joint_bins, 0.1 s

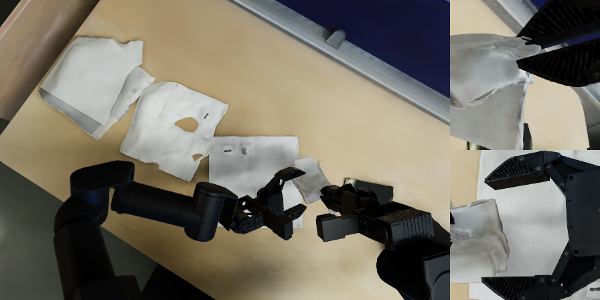R joints -59 -43 62 -120 16 29 87, 420 -39 236, 6 28 -96, 75 62 23, 9. L joints -35 51 -76 -127 26 29 26, 418 -11 153, 72 -58 -38, -69 -56 -45, 106. Camera 296 193 1015, 11 6 -99, 52 -86 0

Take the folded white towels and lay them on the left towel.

128 128 128 128 128 128 128 0 128 127 128 130 128 128 128 249
